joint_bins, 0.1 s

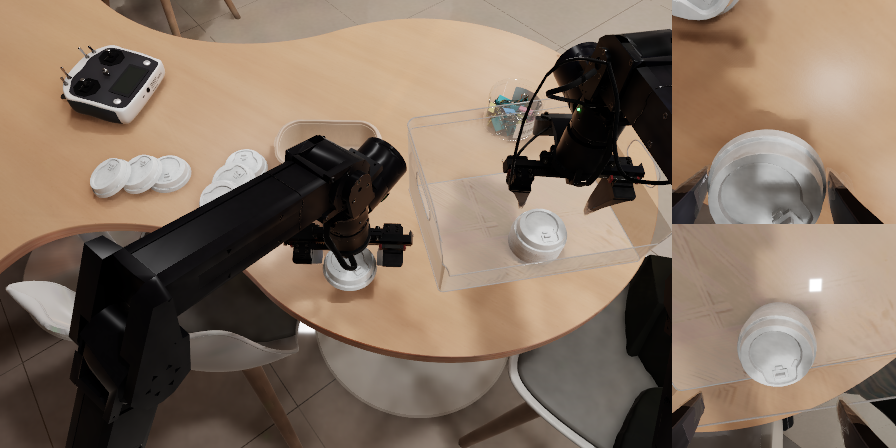R joints 4 123 121 -85 -1 9, 427 -279 114, -1 0 -100, -12 -99 0, 87. L joints -42 126 111 -65 -6 -36, 375 15 55, 15 -2 -99, -6 -100 1, 79. Camera 2 2 699, 56 4 -83, 1 -100 -5

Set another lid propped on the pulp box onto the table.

128 128 128 128 128 128 255 129 129 123 135 127 129 193
